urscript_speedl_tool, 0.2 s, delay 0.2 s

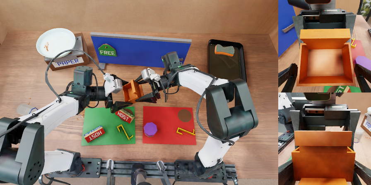R -4 643 329, -94 27 -20, -20 2 98, 76. L -44 645 320, 93 33 18, 20 -1 -98, 95. Camera 799, 1 89 45, 100 -1 0

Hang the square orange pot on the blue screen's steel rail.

speedl(in_tool([0.000, 0.000, 0.000, 0.00, 0.00, 0.00]), a=5) # right
rq_move(162) # right
speedl(in_tool([0.000, -0.002, -0.001, 0.00, 0.00, 0.00]), a=5) # left
rq_move(9) # left
